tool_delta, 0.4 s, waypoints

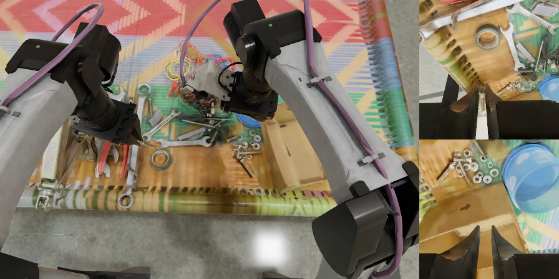R 102 552 254, -9 99 5, 18 -3 98, 13. L -152 551 198, 0 100 1, 33 -1 94, 8. Camera 703, 0 94 34, 100 0 0

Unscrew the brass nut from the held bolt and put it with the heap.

R477493462498512526501 L444523520503499500492
